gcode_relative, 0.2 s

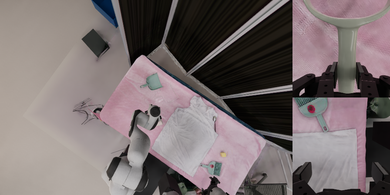R 324 -260 306, -3 -1 -100, -100 2 3, 85. L 517 340 77, 1 4 -100, -80 61 2, 25. Camera 486 376 1465, 7 5 -100, 59 -81 0

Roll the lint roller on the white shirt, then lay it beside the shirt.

T2 G91 G1 X-6.2 Y15.4 Z-10.8 A0.0 B0.0 C0.0 S0.0
